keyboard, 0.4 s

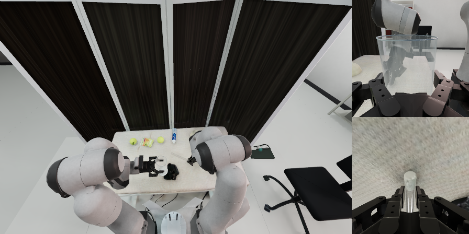R 129 1065 541, -45 87 22, -43 0 -90, 18. L -83 903 417, 99 12 12, 13 0 -99, 71. Camera 1097, 1 71 71, 100 -1 0

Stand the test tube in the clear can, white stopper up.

R> d4 r59 s1 k1 e1 l2 x18 L> d36 w6 e3 x40
